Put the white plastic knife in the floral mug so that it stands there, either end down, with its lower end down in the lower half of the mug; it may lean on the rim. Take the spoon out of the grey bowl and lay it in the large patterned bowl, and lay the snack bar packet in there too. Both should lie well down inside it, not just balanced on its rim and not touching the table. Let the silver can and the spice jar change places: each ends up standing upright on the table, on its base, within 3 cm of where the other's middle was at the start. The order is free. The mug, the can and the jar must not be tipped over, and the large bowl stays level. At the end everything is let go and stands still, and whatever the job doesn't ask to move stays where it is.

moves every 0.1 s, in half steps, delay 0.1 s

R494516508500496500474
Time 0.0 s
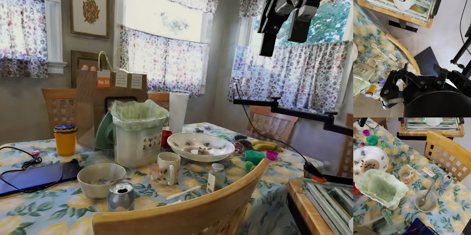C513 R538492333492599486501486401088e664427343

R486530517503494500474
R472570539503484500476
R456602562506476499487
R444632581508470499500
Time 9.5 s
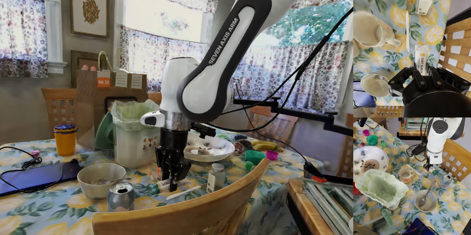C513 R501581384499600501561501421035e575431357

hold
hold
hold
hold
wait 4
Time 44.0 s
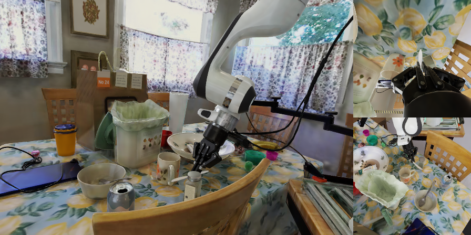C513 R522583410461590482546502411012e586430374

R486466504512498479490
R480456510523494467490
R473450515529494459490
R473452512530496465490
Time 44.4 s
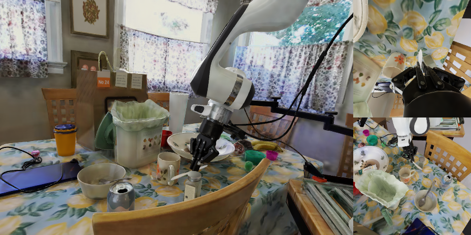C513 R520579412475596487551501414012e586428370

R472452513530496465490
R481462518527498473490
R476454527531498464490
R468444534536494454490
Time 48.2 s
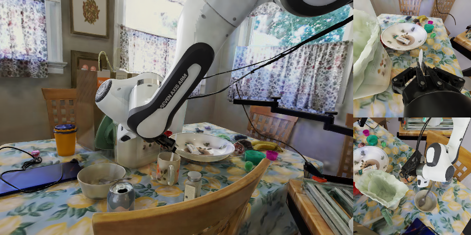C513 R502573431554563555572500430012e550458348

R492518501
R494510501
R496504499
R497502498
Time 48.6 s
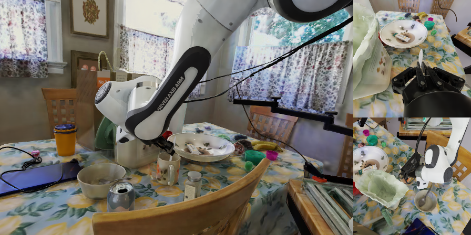C513 R501575431554564554571500430012e550460349

R498502496
hold
hold
hold
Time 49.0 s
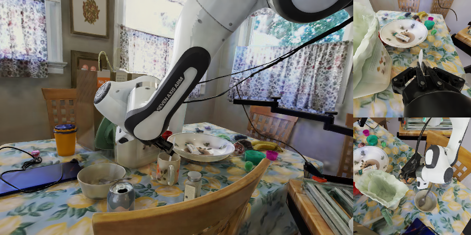C513 R501575431554565554571500430012e549460349

hold
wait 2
R494482495500500500540
R487464487500500500540
R474424472501500498540
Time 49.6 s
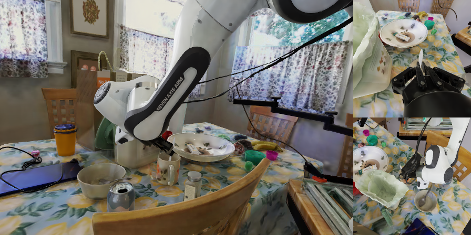C513 R500575431553565554571501430023e550459349

R465388454501500498540
R463382443493502505540
R469388440486502512540
R479424433480504515536
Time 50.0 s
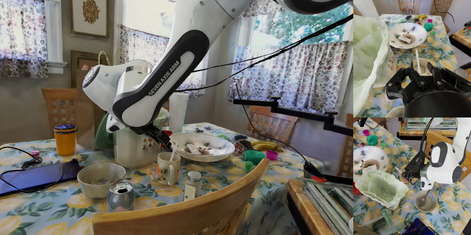C513 R492562425551567554570504429062e552455347

R489456430476504517526
R487488393467504525516
R484508362460506535506
R476514336454506545500
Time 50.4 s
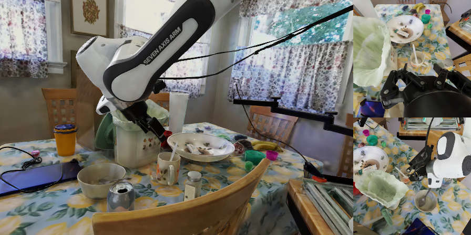C513 R486559412543579543567503426088e557448347

R473510324452510551500
R476506321454512552500
R479506320454512552500
R487504342457510548500
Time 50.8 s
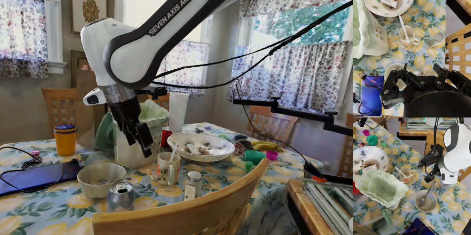C513 R477562386521596520562503422088e563440347

R495504361462510542500
R505502400472508532500
R513500429479504524500
R519496459489500514500
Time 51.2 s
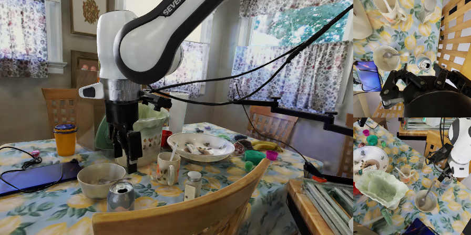C513 R472563368503600503557501418088e569435347

R522494479494498508500
R523492490496496505500
R521492493
R521494493
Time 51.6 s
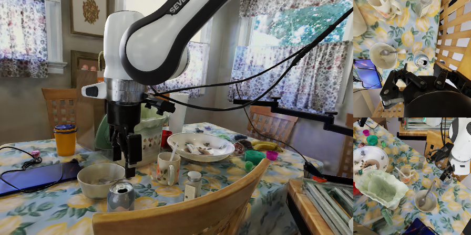C513 R472564367501600501556501417088e570434347

R519494495
R521494493
R519494495
R521494493
R521494493
R521494493
R519494495
R519494495
R517494495
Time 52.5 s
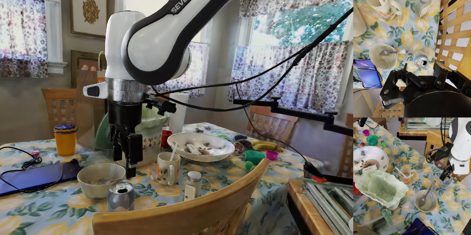C513 R473563366500600501555501417088e571434347

R514494496
R514496496
R512496497
R512496497
R512496497
R512496497
R512496497
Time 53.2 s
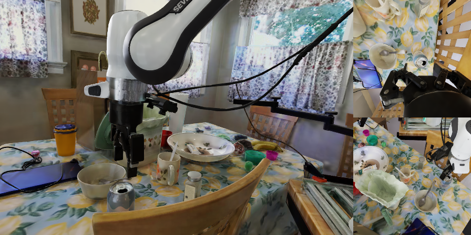C513 R474563366500600501556501417088e571433347

R510496497
R507496498
R504498498
hold
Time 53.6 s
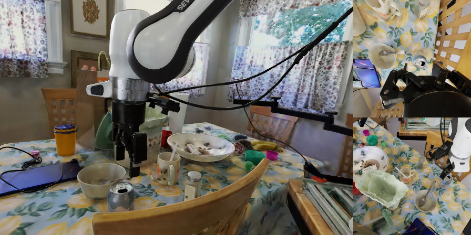C513 R475563366500600501557501418088e572432347

hold
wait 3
R494520498
R488538493
R485572490
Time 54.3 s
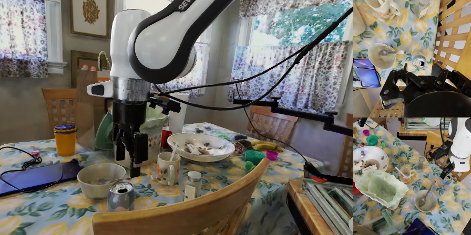C513 R475563365499600500557501418088e572433347

R480602490
R482606494
R483596499
R482570504
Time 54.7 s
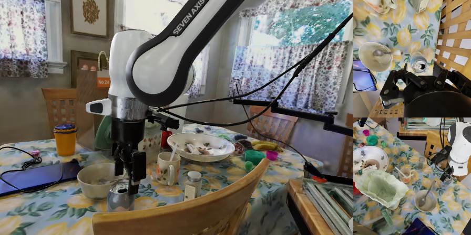C513 R475576363499600500557500418088e567437347

R478546505
R478526505
R479514504
R480510502
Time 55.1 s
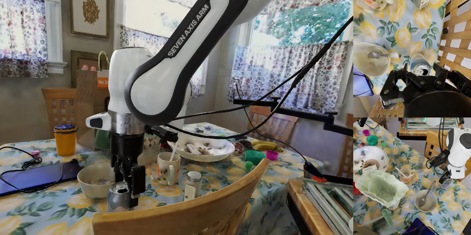C513 R475580364500600500557500418088e564440347

R482510501
R483512502
R483512502
R486512502
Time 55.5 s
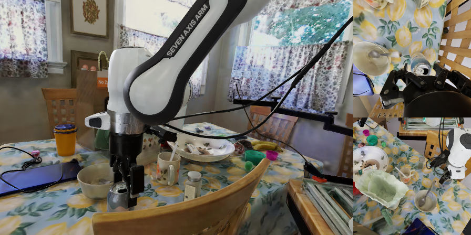C513 R474580364499600500557501418088e564440347

R489510501
R490508503
R490508503
R490508503
R492508501
R492508501
R492508501
R492508501
R492508501
R492508501
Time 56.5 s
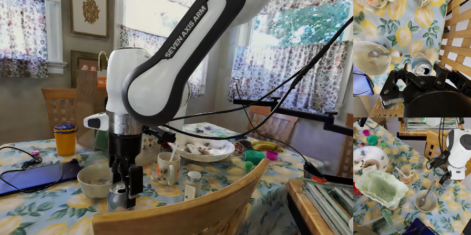C513 R473581364499600500557501418088e563441347

R494506501
R497504500
hold
hold
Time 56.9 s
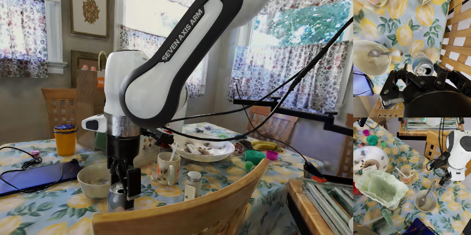C513 R472582364499600501557501418088e562442347

hold
hold
R503498500500500497460
R503496500500500497460
R502496501500500497460
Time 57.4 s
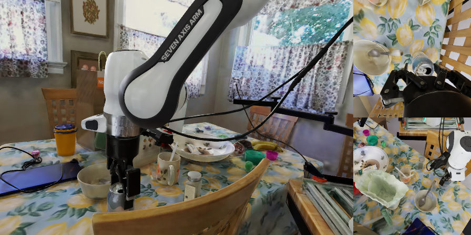C513 R472582364500600500558501418075e562442347

R502498501501500498460
R502498501501500498460
R502498501500500500460
R502476501500500500460
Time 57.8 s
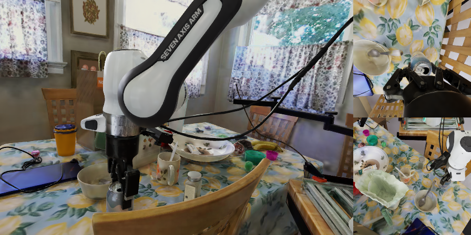C513 R472581364500600500558500418067e562442347

R502454501
R502434501
R506416502
R509428505
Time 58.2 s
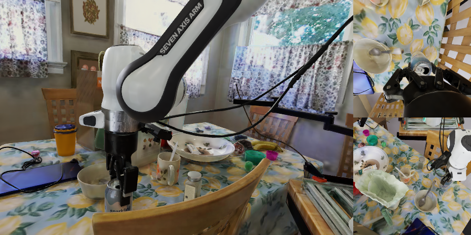C513 R471577363500600500558500418067e563440347

R513448506
R515468507
R518484506
R518488506
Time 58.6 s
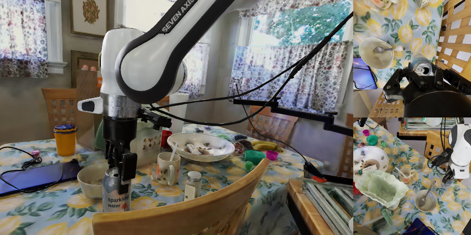C513 R470572363499600499557499418067e566438347

R517488508
R517488508
R517488508
R517488508
R517488508
R515488507
R515490504
R510492500
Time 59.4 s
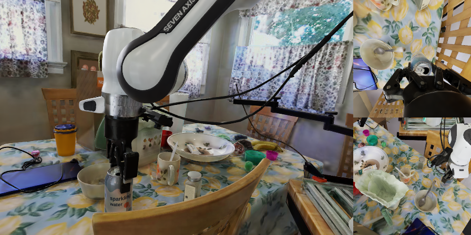C513 R472571364500600499558500418067e566437347

R508494499
R506496499
R504496498
R503496500
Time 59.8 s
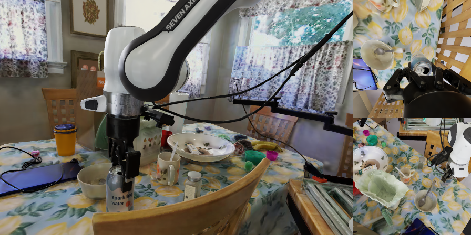C513 R472571364500600499558500418067e567437347

R503496500
R503496500
R503496500
R503496500
R503498500
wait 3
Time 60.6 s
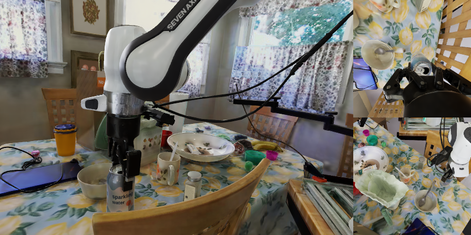C513 R472570364500600500558500419067e568436347

hold
R518494504501508498490
R535486507501512498490
R576470519500522500490
R610454528500532500490
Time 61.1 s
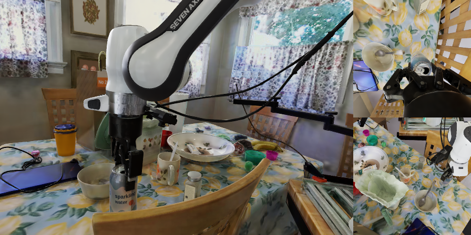C513 R476570365501600501554500416067e571434347

R642438536500538503490
R658428538500540503490
R668424536501540506490
R670424530499542507490
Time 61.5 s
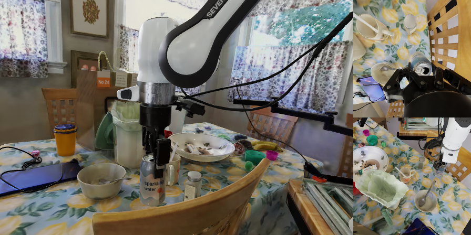C513 R497562373504600501537500407067e586425349

R672426521499544507490
R673428514498544509490
R662436508498542509490
R655440507498540509490
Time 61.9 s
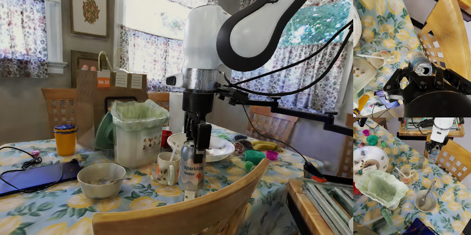C513 R522553377504600501516501401067e610417352

R630464529499538507490
R608488550499536507490
R577526586501546506490
R552558615502554504490
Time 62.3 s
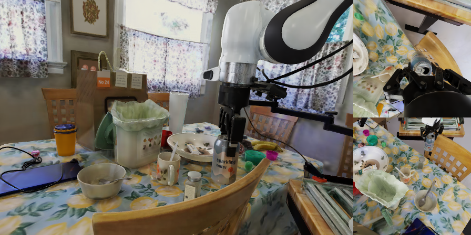C513 R541551381502600499497499400067e628416354

R521584639505558504490
R501604654504556501490
R486614650506550499490
R476616644505544497490
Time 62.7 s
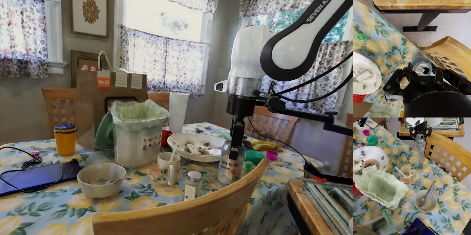C513 R546562397499600498469497405067e619417356

R472608616505528497490
R474602591507514495490
R478582564507504498490
R478562544
